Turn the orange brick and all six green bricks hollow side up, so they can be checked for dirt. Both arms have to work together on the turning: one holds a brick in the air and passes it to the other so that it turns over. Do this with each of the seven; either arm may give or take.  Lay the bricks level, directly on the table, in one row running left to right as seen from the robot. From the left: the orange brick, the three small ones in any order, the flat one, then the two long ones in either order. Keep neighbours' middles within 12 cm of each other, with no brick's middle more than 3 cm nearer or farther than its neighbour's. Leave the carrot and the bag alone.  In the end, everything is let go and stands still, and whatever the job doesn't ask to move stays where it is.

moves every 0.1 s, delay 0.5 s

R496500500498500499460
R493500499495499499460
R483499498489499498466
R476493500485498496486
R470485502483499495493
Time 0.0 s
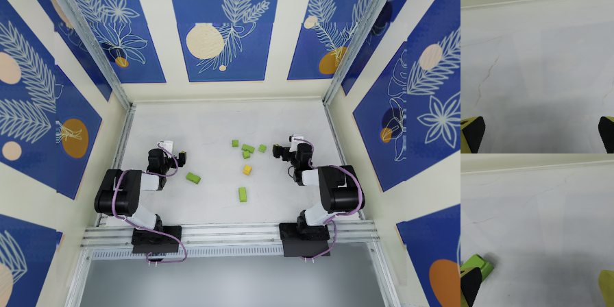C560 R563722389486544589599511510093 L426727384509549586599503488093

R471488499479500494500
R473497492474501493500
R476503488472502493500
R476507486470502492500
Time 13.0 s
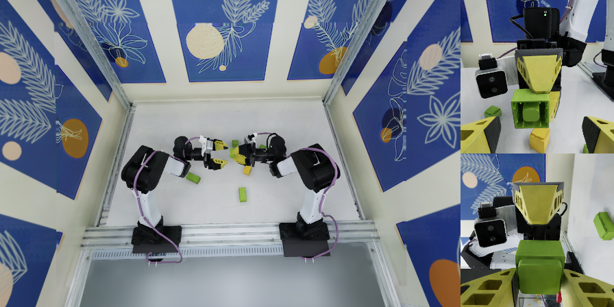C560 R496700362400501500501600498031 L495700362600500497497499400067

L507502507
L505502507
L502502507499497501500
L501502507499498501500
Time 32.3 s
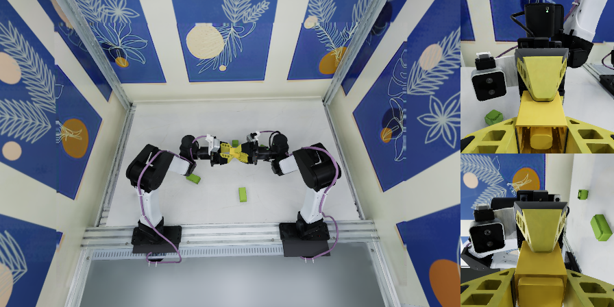C560 R499700364400501499501600499042 L501701364600501499499497400029

R504499500 L495495499
R506500499503499498500 L484497500501500501490
R508502498504498496500 L473499499501501504490
R502504496509496493500 L460504499501501510490
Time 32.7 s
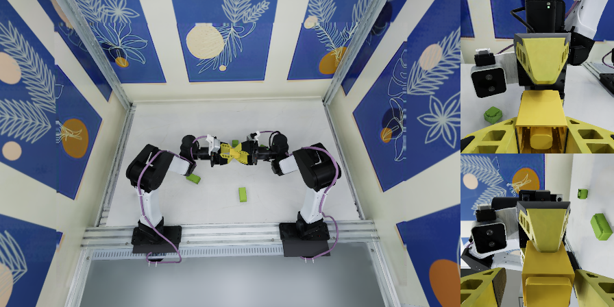C560 R499700364400501499501600498053 L501702364600502499500496400029

R495502494514494490500 L454512496499502516490
R492502495513493491500 L462515492498503515490
R486504494515492489500 L463520489495505517490
R480508492516491487500 L462525489493506520490
R482506492514493488500 L466521488493505516490
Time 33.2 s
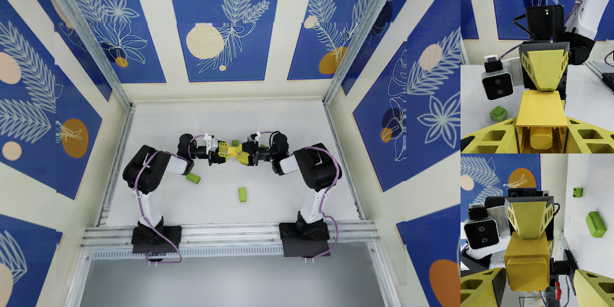C560 R500702364400504499504600496053 L497700366600504502502499400029

R482506494516494487500 L461519484493505518490
R483508495517494486500 L456519483493504520490
R485504497516495488500 L463514484493504517490
R483506497517494487500 L462516483492503517490
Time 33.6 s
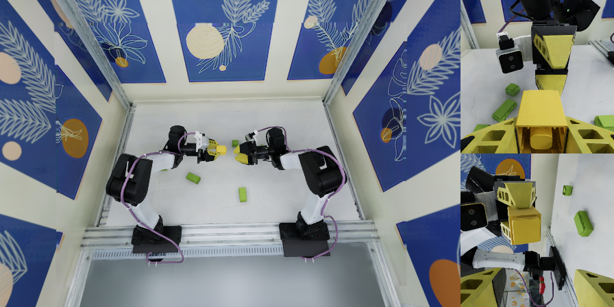C560 R498704363401514493513599507054 L485701368598520505505503400030

R482510496517493485500 L460520481491503519490
R484508498515494488500 L466518485491502516490
R483511498515493487500 L463518487491502516490
R483518498514494484500 L461520487490502518490
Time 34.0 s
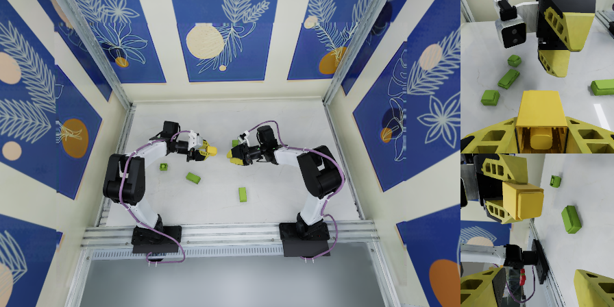C560 R491707360404527488524595519054 L473705369592538505503505400030

R485516499512495486500 L466518488490501515490
R483515498514494486500 L463519489490500516490
R483516499515493484500 L461519488489500517490
R485514502513494486500 L466516489490500514490
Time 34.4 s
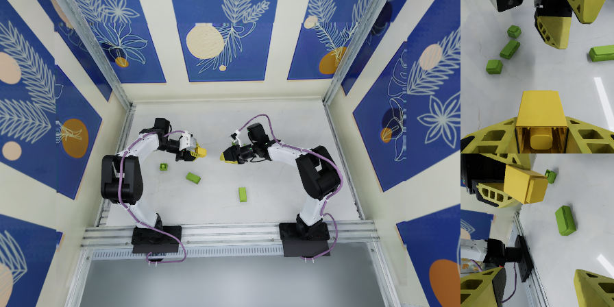C560 R485708358409539486532588535054 L462707368584555505502507400030

R483515500514493486500 L463517489490500515490
R484517499514493484500 L461518488489500517490
R486515500513494486500 L467516489489500514490
R484514499514494486500 L464516489490500515490
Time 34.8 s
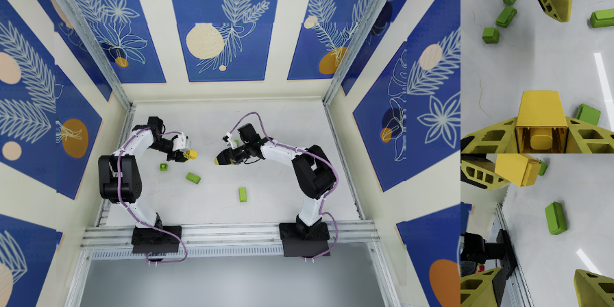C560 R480711357416552485541579546054 L451711368572569505501507400030

R484515500515493484500 L461518487490500517490
R486513503513494487500 L466516487490499514490
R484514501514493486500 L463517488490499515490
R485516500514493484500 L460517489490499517490
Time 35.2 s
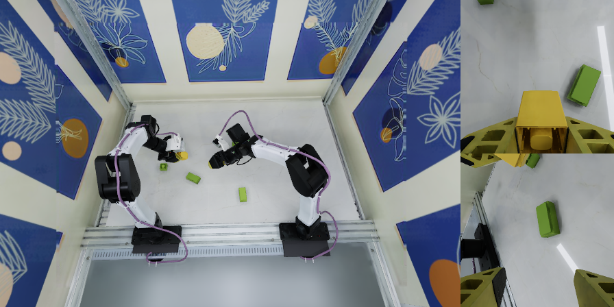C560 R474714355424564487546567558054 L439714369558581506501507400030

R487513502513494486500 L466516489490499514490
R485514500514494485500 L463516489490499515490
R486515500515494484500 L460517489491499517490
R488513503513494486500 L465516489491499514490
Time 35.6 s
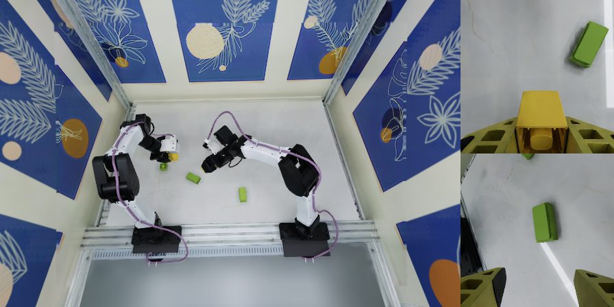C560 R468717354433574490549554568054 L428716369542590506500506400030

R488513501513494485500 L466516490492499514490
R491513502512494485500 L469516492493499513490
R490512503512495486500 L471516493493499512490
R494511501510495488500 L476516494494499509490
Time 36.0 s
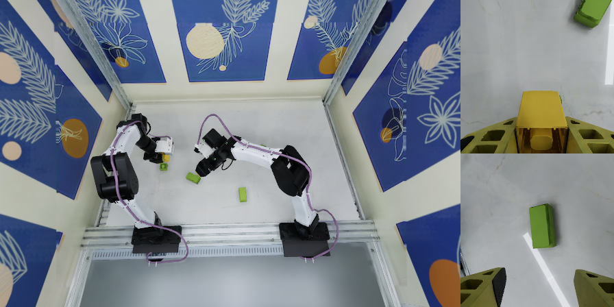C560 R463720353443582495550540577054 L418719369526597505501505400030

R496512501510496488500 L481516494494499506490
R495511502509496489500 L485515494494500504490
R494510503509496490500 L488515493494500503490
R494509501509496490500 L490515493494499502490
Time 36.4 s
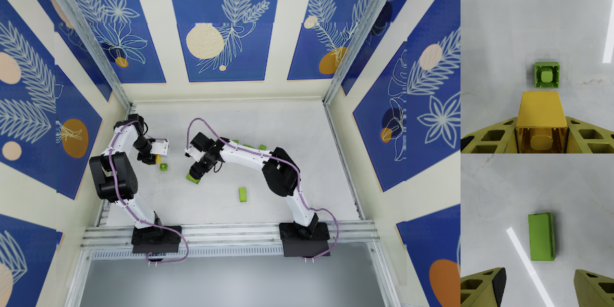C560 R458723352452588500549527583054 L409720368512599504501504400030

R496509501508496490500 L491515493494499502490
R495508501508496490500 L493515492494499500490
R496509502508496491500 L495515492493499499490
R499508502506497492500 L497515491493499499490
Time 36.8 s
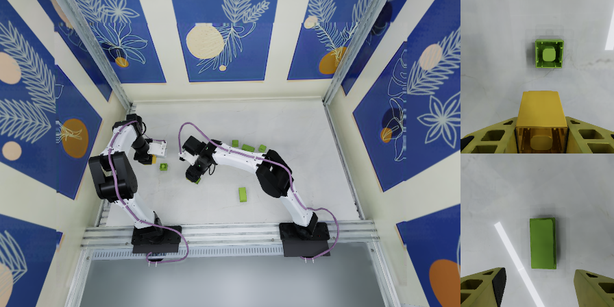C560 R454725351460592505547516587054 L403721368502600504501504400030

R502507502505498493500 L498515491493499498490
R502506503504498495500 L498514492494499498490
R501505503503498496500 L499513492494499498490
R500504502503498497500 L499512492494499498490
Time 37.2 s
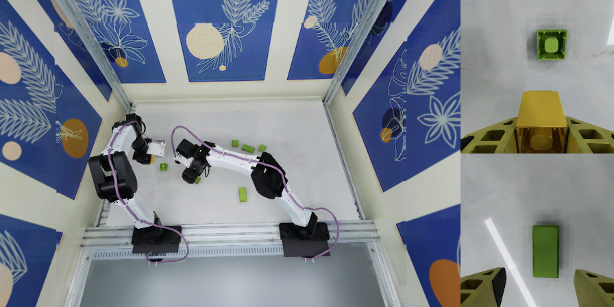C560 R451726351465593509545509589054 L401721369498600504501504400030

R500504502503499497500 L500508493496500499490
R501504501502499497500 L501504494497500499490
R500503501 L501502495
L501501496
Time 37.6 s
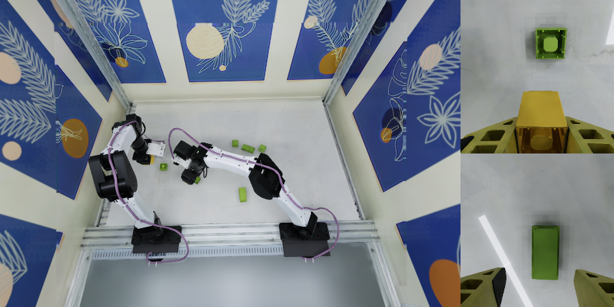C560 R451727351468594511544504590054 L400722368499600503501503400030

L501501496
L501501496
L502500497
L501500497
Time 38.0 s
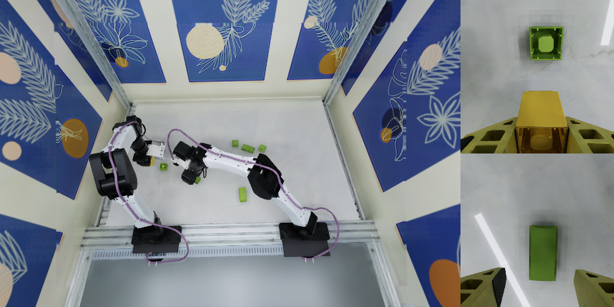C560 R451728351471595513543501590054 L400725367499600500501500400030

L501500497
L501500497
L501500498
hold
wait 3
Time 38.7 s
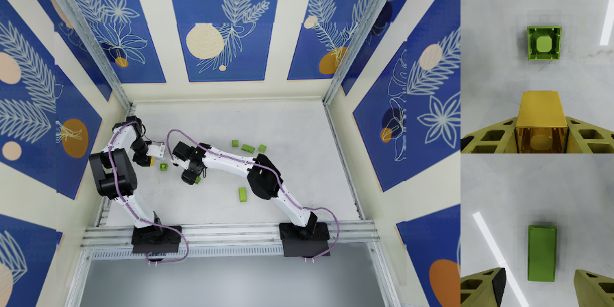C560 R451728351471595513543500590054 L400725367499600499501499400030

hold
R499507501 L502504500
R499515504500501500500 L503508499
R499521503 L503515500
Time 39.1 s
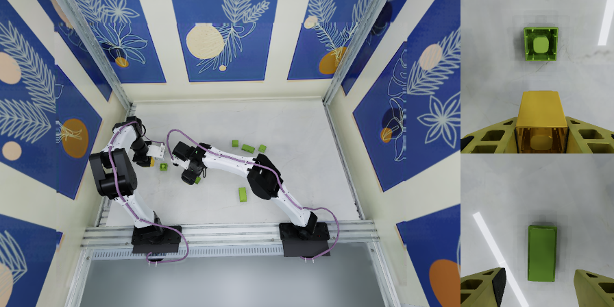C560 R451728351471595513543500590054 L400725366499600498501498400030

R499525503 L502517503
R499524503 L501517509504500501490
R499518503 L500511513506500501490
R498515504 L500509515506500501490
R499514504 L500508515506500501490
R499516503 L500510513506500501490
R501518502 L500511512505500501490
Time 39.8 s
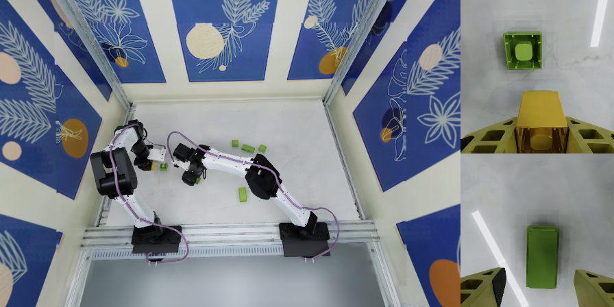C560 R451732351472595513543500590054 L401729363501600493501493400030

R501519503 L500510512506500501490
R501517503 L500509513506500501490
R500513503 L500506513506500501490
R500510503 L500503513506500501490
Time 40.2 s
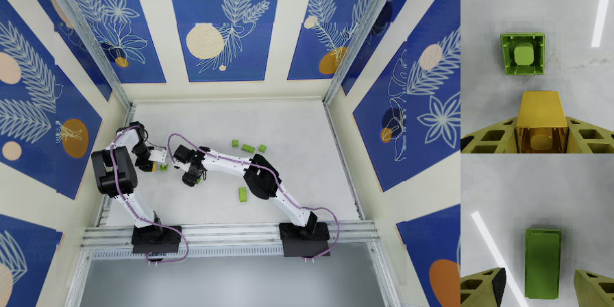C560 R451735352472595513543500590054 L401732363501600493501493400030

R501509503 L500502513506500501490
R501509502 L500501512505500501490
R501507502 L501501511505500501490
R500503501 L501501511505500501490
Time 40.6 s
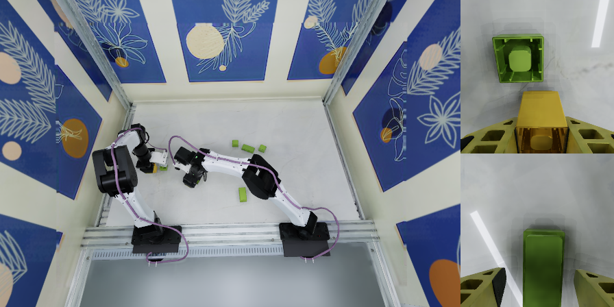C560 R451738351472595513543500590054 L401735363501600493501493400030

L500501510504500501490
L500500507503499501490
L501500504
L501500502
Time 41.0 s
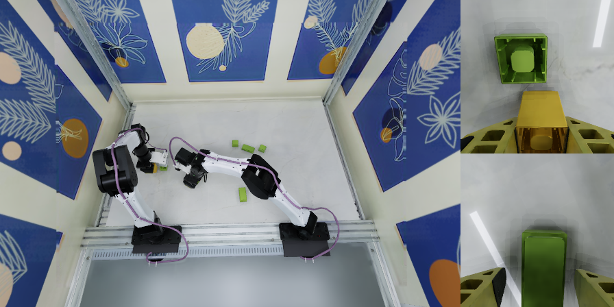C560 R451740351472595513543500590054 L401735363500600494501494400030

hold
hold
hold
hold
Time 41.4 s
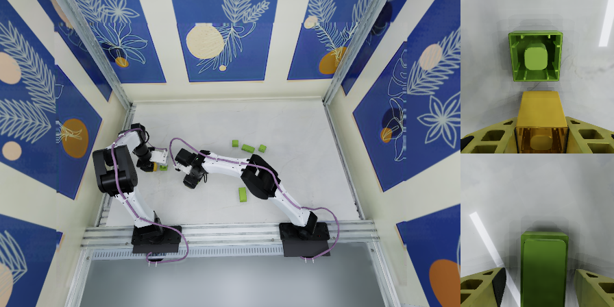C560 R450740352471595513543500590054 L400736366499600498501498400030

hold
hold
R501499500500501500460 L500500499500501500540
R501499500500501500460 L500500499500501500540
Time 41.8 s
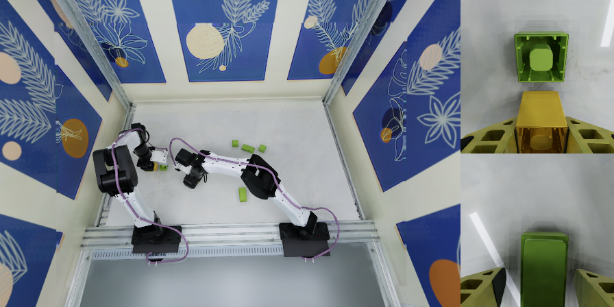C560 R450740352471595513543500590054 L400736366499600499502499400030

R500499501500501500465 L500499500500501500540
R500499501500500500470 L500499501500501500526
R500499500500500500470 L500499501500501500521
R500499500500500500470 L499499501500501500509
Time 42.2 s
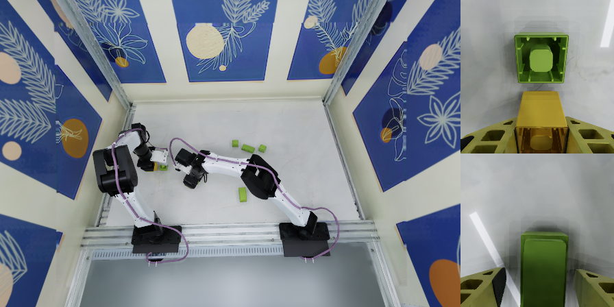C560 R450741352471595513543500590054 L401736366499600499502499400030

hold
hold
hold
L499498501
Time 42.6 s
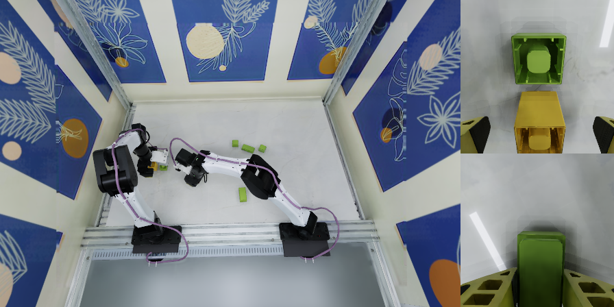C560 R451741352471595513543500590031 L401736366499600498502498400088

L500498501
R500497500 L500490501
R500495500 L500481501
R500484500 L500466500
R501472500500501501490 L500454497
R504462502498503505490 L506450494499500497500
R507454503496505510490 L512450491499500495500
R513452505493508516490 L524460487499500488500
R517454505490511521490 L535470486498500483500
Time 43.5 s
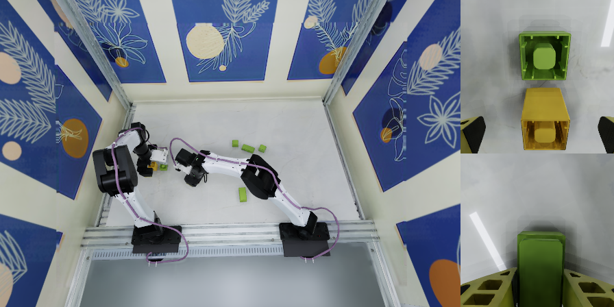C560 R451741352472595513543500590031 L400734367499600499502499400092

R513460505488512525490 L543477487498500478500
R506464505488511528490 L547479490499499476500
R502464504488511530490 L549478493500499475500
R500462503488510531490 L550478493501498474500
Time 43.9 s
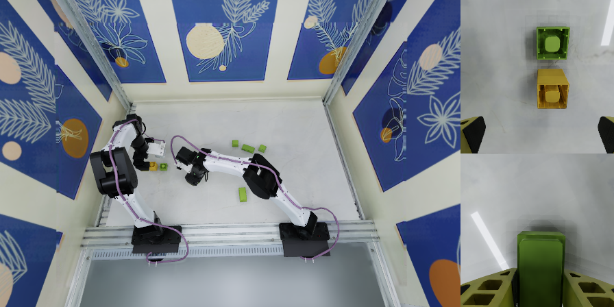C560 R454737352472595512546502589031 L400723369500600500502500400092

R499458504489510533490 L551477494501498473500
R499456505490510533490 L551477494500497473500
R500455505490510533490 L551477492500497473500
R500454506491510533490 L551478491499497472500
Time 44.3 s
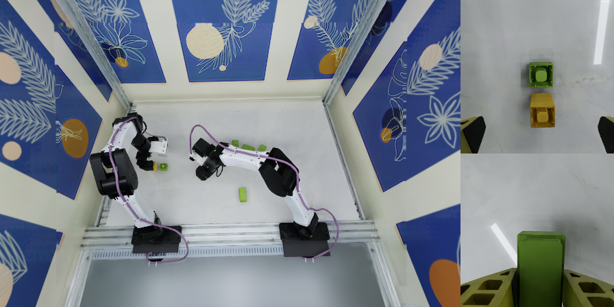C560 R464731354460592507558519579031 L410719367517599497500497400092

R501454506491510533490 L551479489498497472500
R502454506492509533490 L551479490498496472500
R503453506492509533490 L551478491498496472500
R504451507492509533490 L550477494500496472500
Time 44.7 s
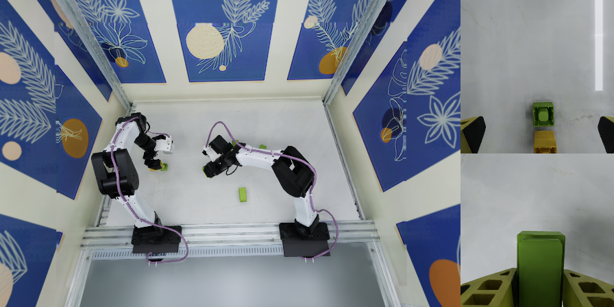C560 R470729355445584504563539567031 L421717367535594498498499400092

R504450507493509533490 L549476498501496472500
R505449507494509533490 L548475500502496472500
R507449506495508533490 L547475501503496471500
R508448507495508532490 L546474501503496471500
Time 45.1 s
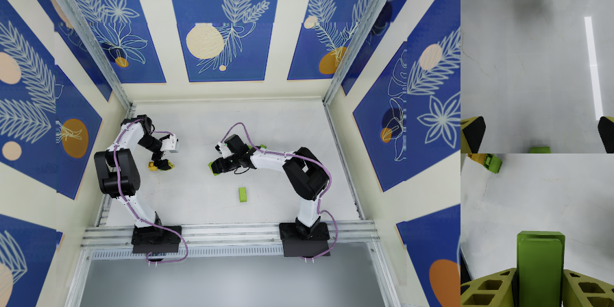C560 R476725357429571505563560550031 L434715366555584497497498400092

R509447507496508532490 L546473502503496471500
R511446507496508532490 L546471504503496471500
R512446506497508532490 L545470504503497470500
R514445506497509532490 L544469504503497470500
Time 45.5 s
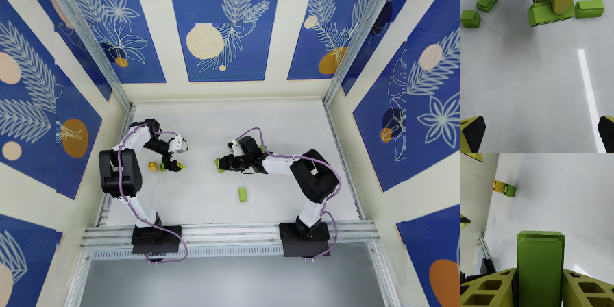C560 R483720359416553511553580528031 L449713364574568494497495400092

R514446505499508531490 L543467504504497470500
R514448504499508529490 L542465505504498470500
R511455503501505524490 L541462507505499469500
R508463502502504519490 L541459509507500469500
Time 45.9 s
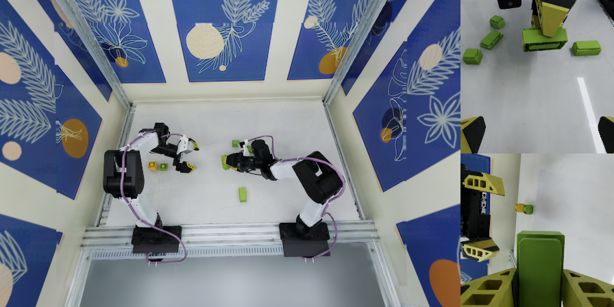C560 R489716361409535520537592509031 L462712363586550496498495400092

R505472501504502513490 L542460505507501471500
R503479500505501509490 L544463499506503472500
R502484500505500506490 L544470494505504476500
R501487500505500504490 L542471491504504480500
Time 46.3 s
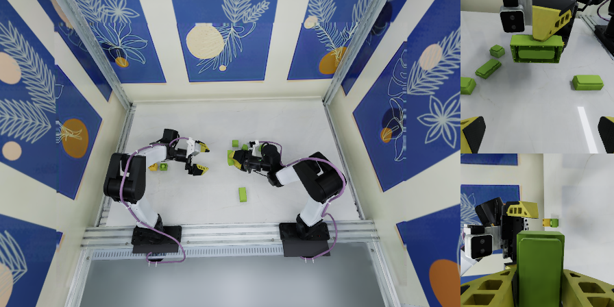C560 R494708363406516530515599496031 L474711362595531499502492400092

R501489500505500503490 L539471490505503483500
R502490500506500503490 L532472492506501487500
R501491500505500503490 L519475497506499491500
R501493500504500502490 L510480502506497494500
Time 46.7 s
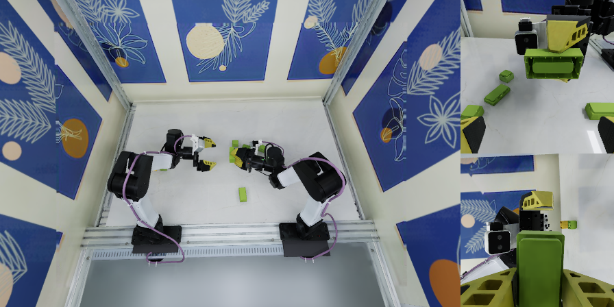C560 R495703364406506533505600493031 L482708366599516503504494400092

R500496499 L507486504504496495500
L509488504504497496500
L510490503504498497500
L509489504504498497500
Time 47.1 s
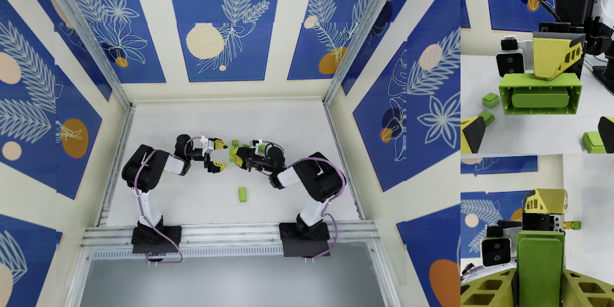C560 R495702364406504533502600495031 L494705363600505496496494400092

L509489505504497497500
L506490506504497497500
L504491505503497497500
L502490506503498497500
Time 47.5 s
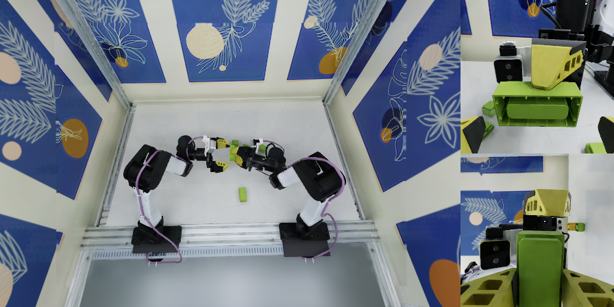C560 R496700364406501533501600498031 L497703363600503497497495400092

L502490505503498497500
L502490505504498497500
L502490505504498497500
L502490504504499497500
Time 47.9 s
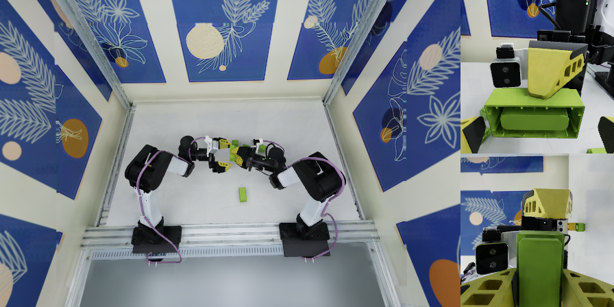C560 R496700364406501533501600498031 L499703362600502498498495400092

L501492502503499498500
L500495501
L500498500
hold
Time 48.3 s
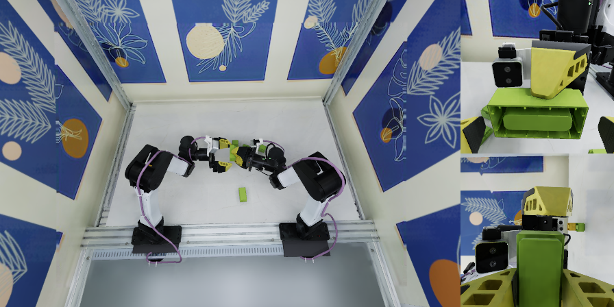C560 R496700364406501533501600498031 L499703363600502499499495400092

hold
hold
hold
L500499499500500500460
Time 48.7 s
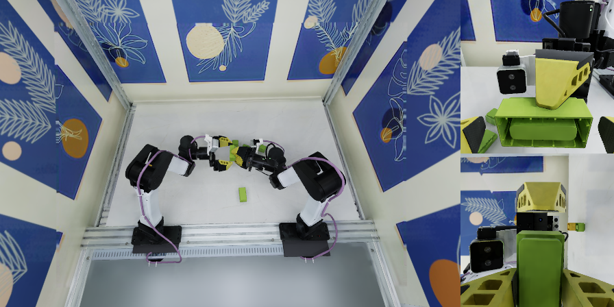C560 R496700364406501533501600498031 L499701364600500500500497400092

L500499499500500500460
L500499499500500500460
L499499500500500500460
L499499500500500500460
L499500500500500500460
